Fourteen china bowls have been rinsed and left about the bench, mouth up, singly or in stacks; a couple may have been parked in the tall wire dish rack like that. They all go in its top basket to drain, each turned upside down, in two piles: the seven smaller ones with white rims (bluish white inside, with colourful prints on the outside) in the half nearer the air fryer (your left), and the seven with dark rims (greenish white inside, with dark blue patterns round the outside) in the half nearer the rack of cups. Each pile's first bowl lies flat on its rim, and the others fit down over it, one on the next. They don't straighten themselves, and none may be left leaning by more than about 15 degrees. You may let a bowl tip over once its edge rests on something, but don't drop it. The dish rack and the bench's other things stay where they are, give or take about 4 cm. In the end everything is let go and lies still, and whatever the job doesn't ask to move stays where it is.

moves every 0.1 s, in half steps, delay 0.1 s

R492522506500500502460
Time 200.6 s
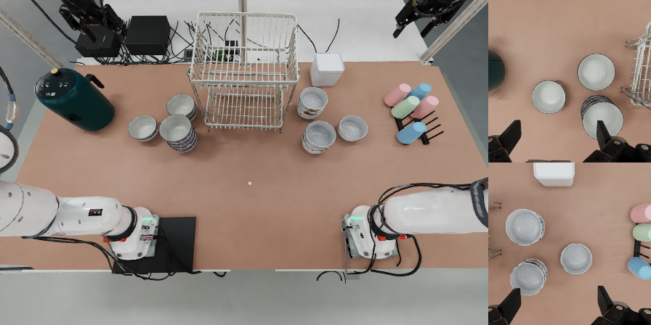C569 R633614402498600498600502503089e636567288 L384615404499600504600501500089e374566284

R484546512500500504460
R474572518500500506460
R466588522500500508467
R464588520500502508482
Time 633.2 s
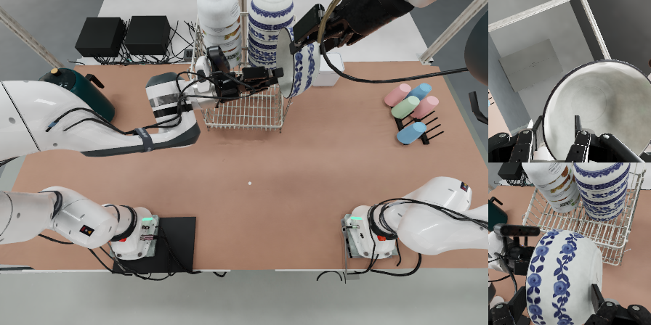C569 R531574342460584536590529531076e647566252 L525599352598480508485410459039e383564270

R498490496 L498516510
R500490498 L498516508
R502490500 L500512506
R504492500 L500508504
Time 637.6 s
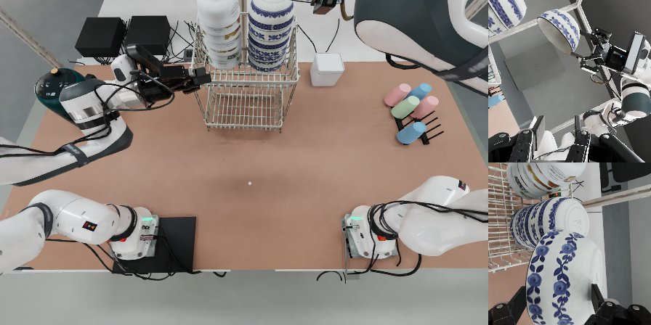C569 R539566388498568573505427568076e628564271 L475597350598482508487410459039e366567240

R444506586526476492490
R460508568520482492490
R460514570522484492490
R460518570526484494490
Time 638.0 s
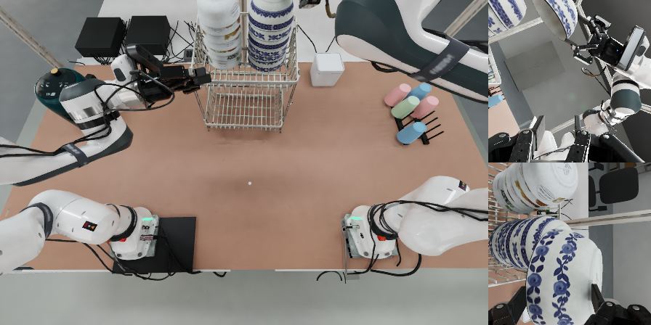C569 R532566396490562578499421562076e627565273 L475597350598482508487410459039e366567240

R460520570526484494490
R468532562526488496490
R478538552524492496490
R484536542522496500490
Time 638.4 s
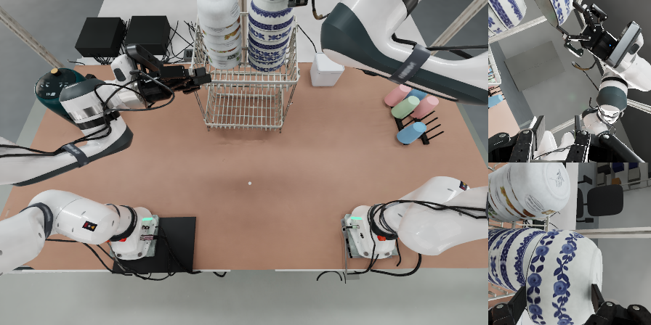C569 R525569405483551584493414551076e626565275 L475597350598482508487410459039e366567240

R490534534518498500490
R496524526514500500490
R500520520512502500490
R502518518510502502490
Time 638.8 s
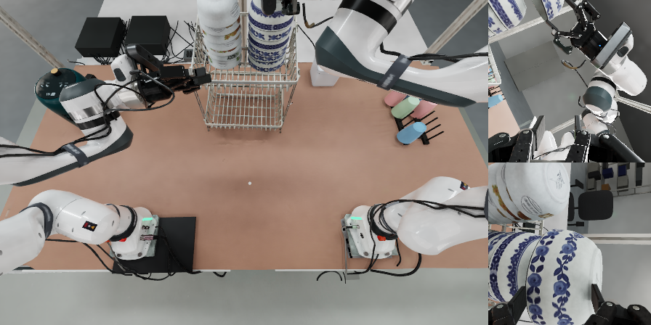C569 R523573408482546587492411545076e625565276 L475597350598482508487410459039e366567240

R504520518512502502490
R504522518512502502490
R506524518512502502490
R508520516510502502490
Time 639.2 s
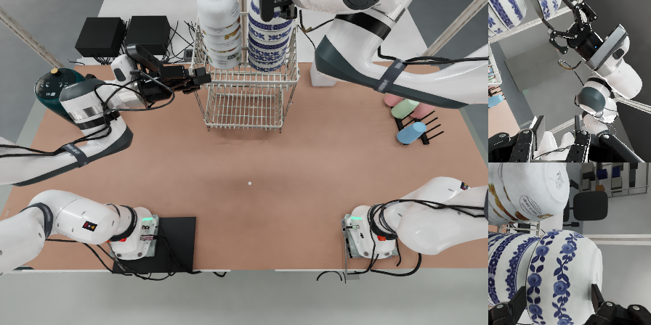C569 R522576409481542589493409541076e625565276 L475597351598482509487410459039e366567240

R508514512506502500490
R508508510
R508502510
R508502510
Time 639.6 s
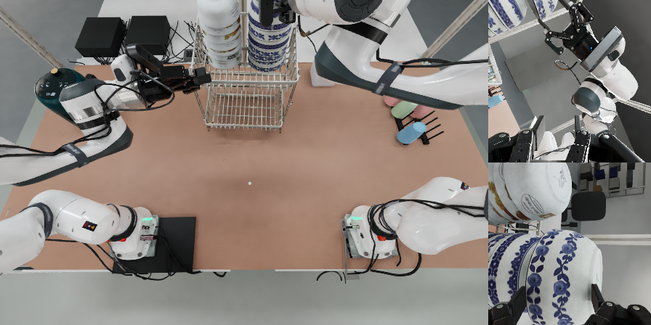C569 R522577409481541589493409540076e625565276 L475597351598482509487410459039e366567240

R508502510
R506502508
R504504504
R500502502
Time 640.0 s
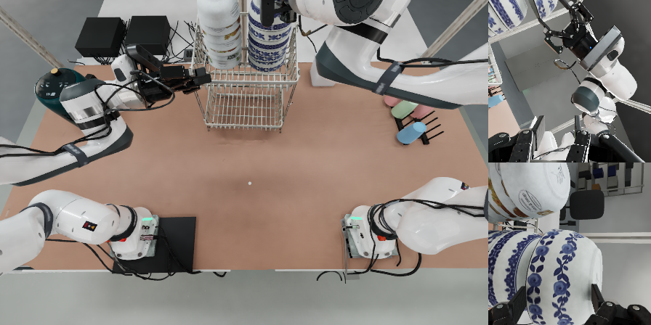C569 R523577410482540590493408539076e625565276 L475597351598482509487410459039e366567240

hold
hold
hold
hold
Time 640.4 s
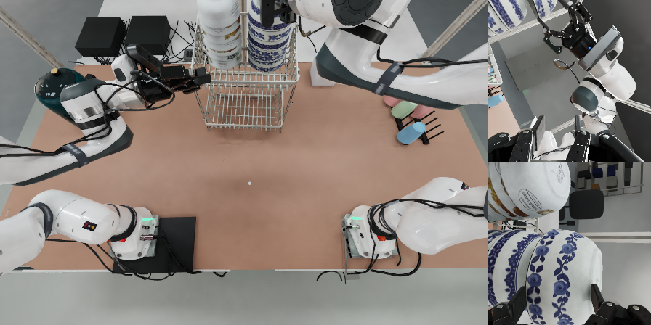C569 R523578411482539590493408539076e625565276 L475597351598482509487410459039e366567240

hold
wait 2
R500506500504500502490
R502514500
R502528500506500502490
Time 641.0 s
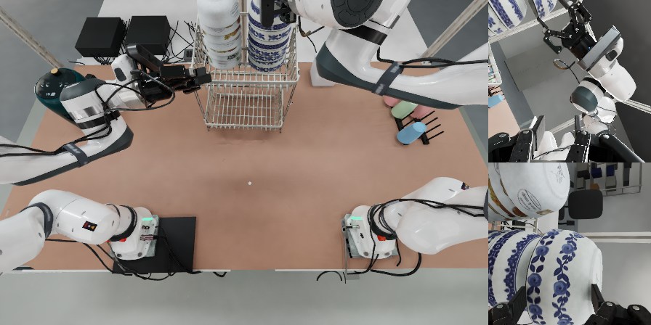C569 R523578411482538591494407537076e625565276 L475597351598482509487410459039e366567240

R502538500506500502490
R504542498
R504540496504500500490
R504528494
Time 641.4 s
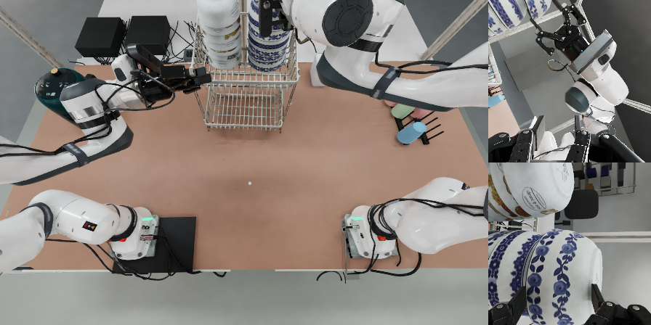C569 R523582411482535592494406534076e626565276 L475597351598482509487410459039e366567240

R504522494
R504518494
R504514494
R506516494
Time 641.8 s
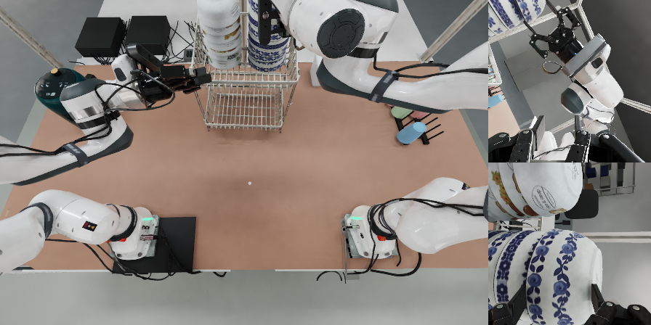C569 R523587411482534592494406534076e626565276 L475597351598482509487410459039e366567240

R506516494
R506514494
R506512494
R506506494
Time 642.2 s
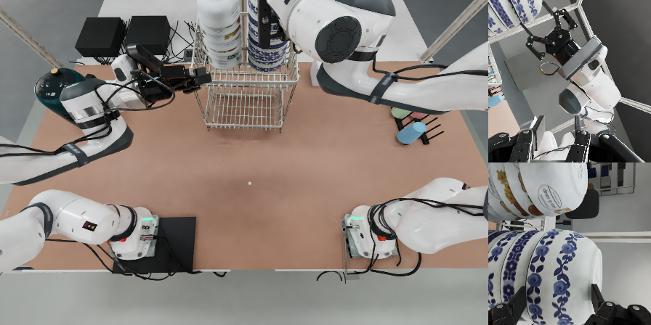C569 R523589411482534592494406534076e626565276 L475597351598482509487410459039e366567240

R506502494
R506500496
R506498496
R506498496
R506498494
R506498494
R504498494
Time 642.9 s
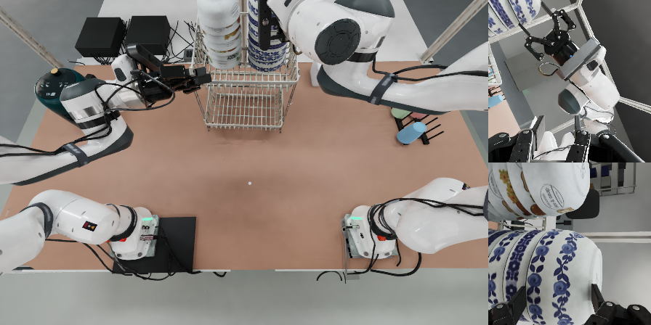C569 R523589411482534592494406534076e626565276 L475597351598482509487410459039e366567240

R504498496
hold
hold
hold
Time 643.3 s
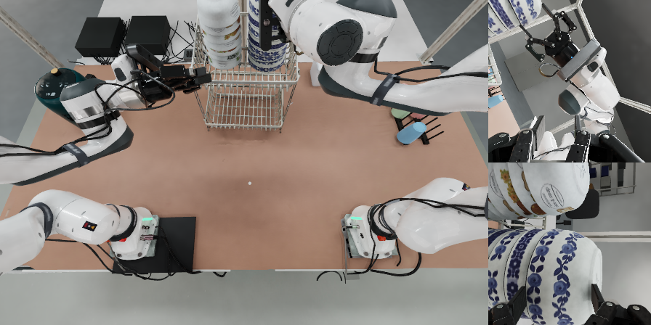C569 R524589410482534592494406534076e626565275 L475597351598482509487410459039e366567240

hold
hold
R500502502500500500514
R500502502500500500513
R500502502500500500513
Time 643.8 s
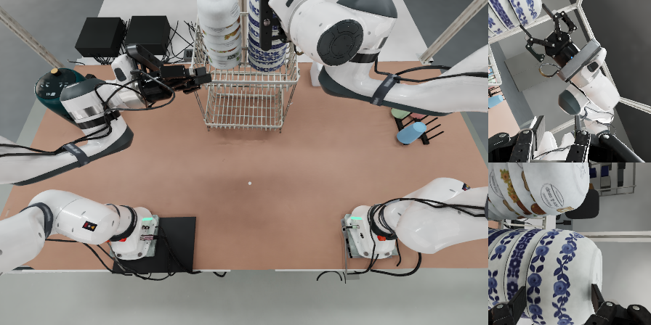C569 R524589410482534592494406533079e626565275 L475597351598482509487410459039e366567240

R498502502500500500509
R498506500
R496508502
R496510502
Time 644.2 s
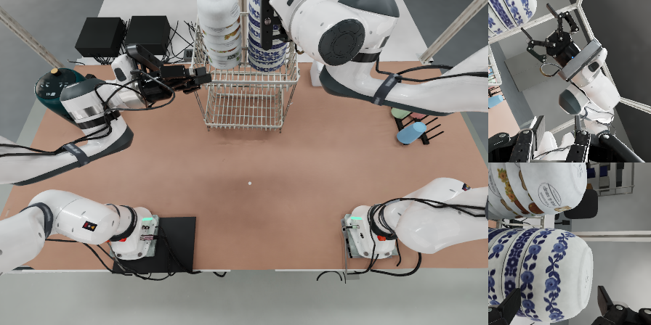C569 R524588410482533593494406533089e627565275 L475597351598482509487410459039e366567240

R496510502
R496510502
R496508502
R496506502
R496504498
R498502492
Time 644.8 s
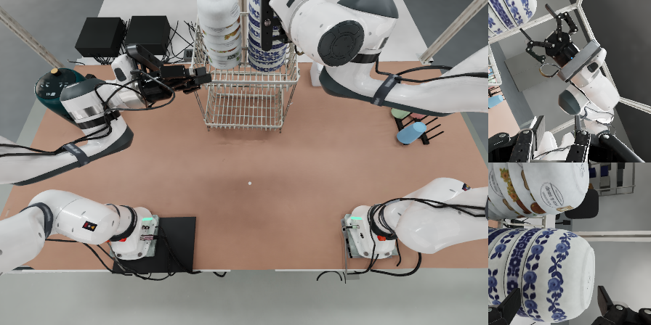C569 R524589410482534592494406533089e627565275 L475597351598482509487410459039e366567240

R500496484
R504492476
R510472464
R516452454
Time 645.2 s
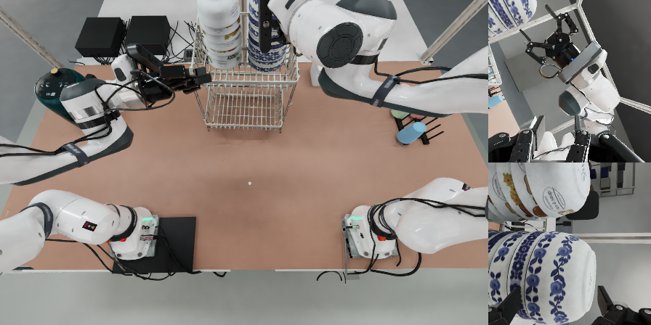C569 R522589408481534592494406533089e627565274 L475597351598482509487410459039e366567240

R532430442
R544418434
R564424430
R578438430496502496500
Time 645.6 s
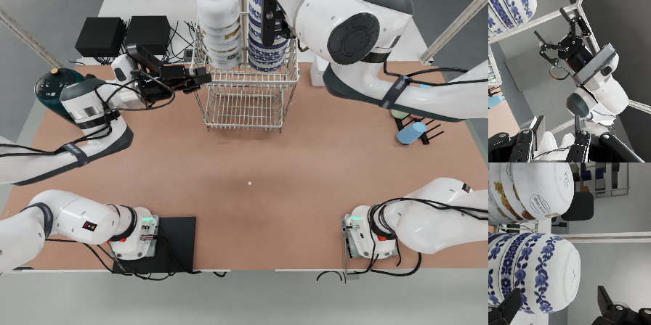C569 R524579403481532593496405531089e630564270 L475597351598482509487410459039e366567240

R578460436494500494500
R586478438494500494500
R594488440494500494500
R602492440494500496500
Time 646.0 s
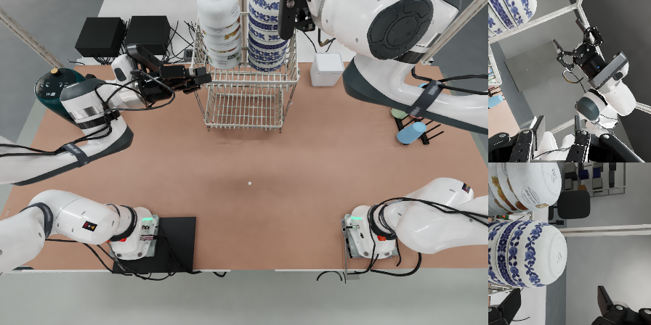C569 R533570396481531593496405531089e637564262 L475597351598482509487410459039e366567240

R582498452494500496500
R580498450492498496500
R572500452492498496500
R568500456492496496500
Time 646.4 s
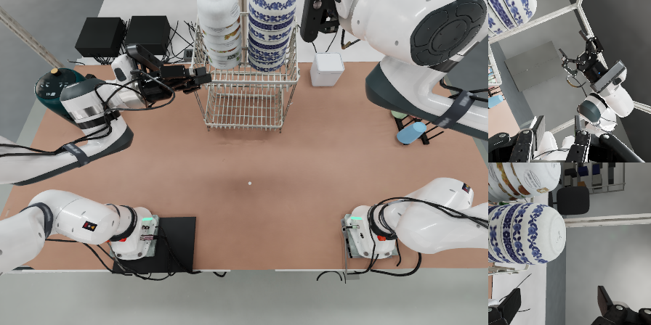C569 R544568391482531593496405531089e645565254 L475597351598482509487410459039e366567240

R562500458494496496500
R550502464494496496500
R542504466494496498500
R534506470492496498500
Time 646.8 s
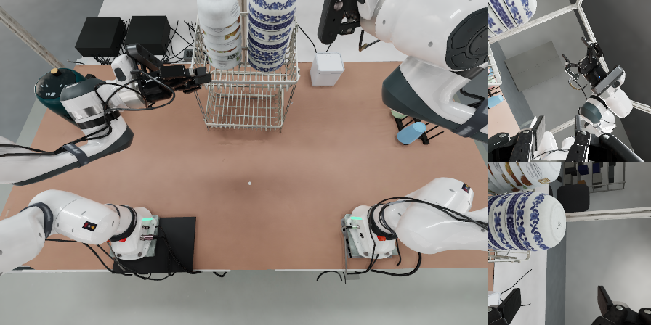C569 R552566387483531594496405530089e651567249 L475597351598482509487410459039e366567240

R530506474492496498500
R530504476492496496500
R530504476494496496500
R530504476494496496500
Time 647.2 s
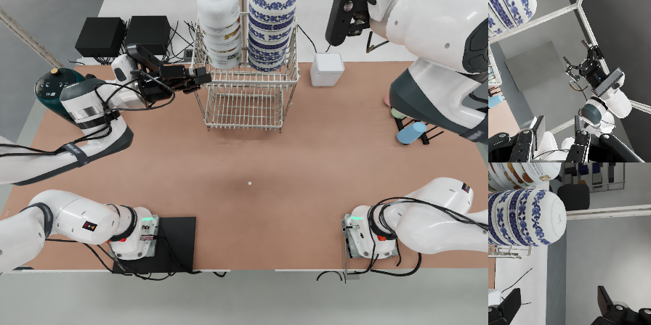C569 R555566385483531594496405531089e653568247 L475597351598482509487410459039e366567240

R530506476494496498500
R524506478492496498500
R518508480492496498500
R514508482492496496500
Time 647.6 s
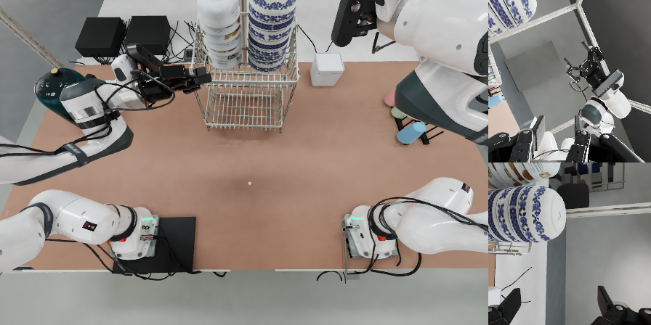C569 R557565384483531594496405530089e655568246 L475597351598482509487410459039e366567240

R512508484492496496500
R512510486492496496500
R512508486494496496500
R512506488496498498500
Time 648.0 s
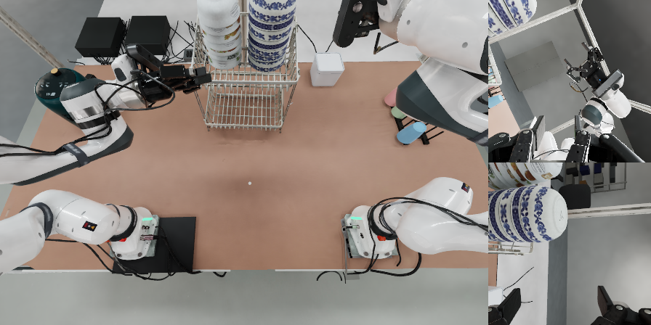C569 R558566384482532593495405532089e656569245 L475597351598482509487410459039e366567240

R508504490
R506502494
R500502498
hold
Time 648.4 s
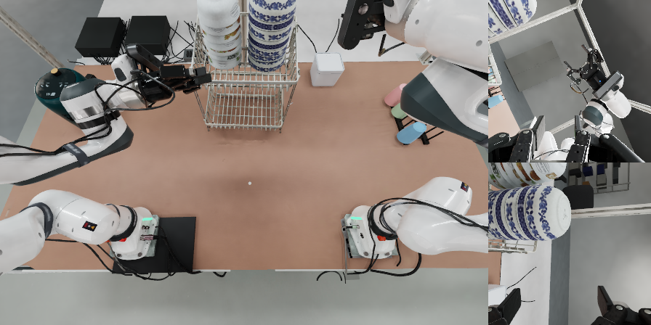C569 R559566382482534592495406533089e658569245 L475597351598482509487410459039e366567240

R498500502
R498498504
R498498504
R498498504
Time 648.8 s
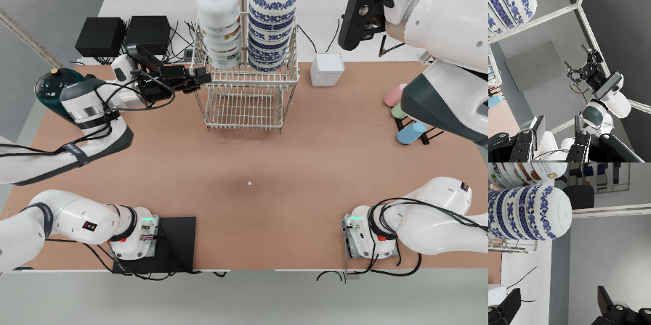C569 R559567382482534592495406533089e658569245 L475597351598482509487410459039e366567240

R498498504
R498498504
R498498504
R498498504
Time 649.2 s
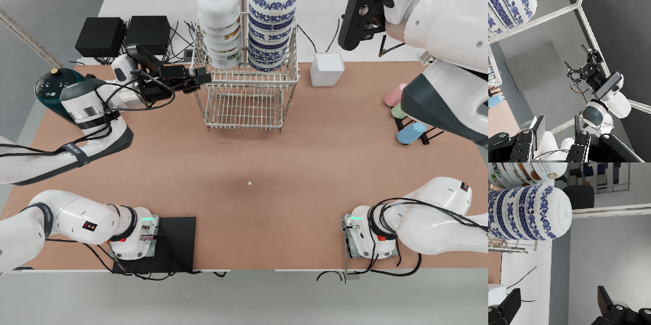C569 R559567382482534592495406533089e658569245 L475597351598482509487410459039e366567240

R498498504
R498498504
R498498504
R498498504
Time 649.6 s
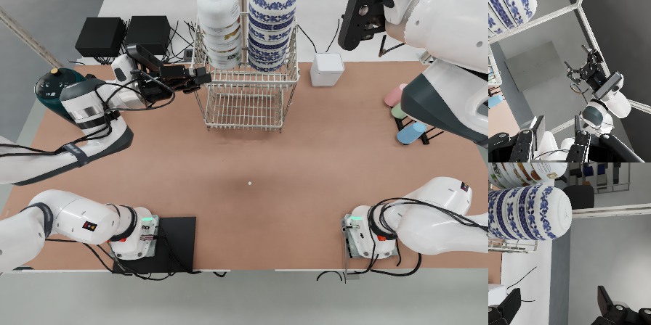C569 R559567382482534592495406533089e658569245 L475597351598482509487410459039e366567240

R498498504
R498498504
R498498504
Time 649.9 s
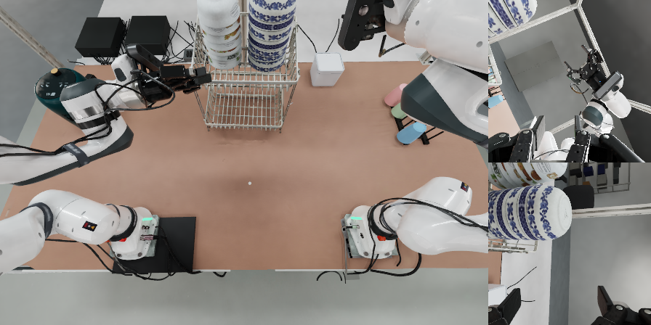C569 R559567382482534592495406533089e658569245 L475597351598482509487410459039e366567240

R498498504
R498498504
R498498502
R498498502
R498498502
done
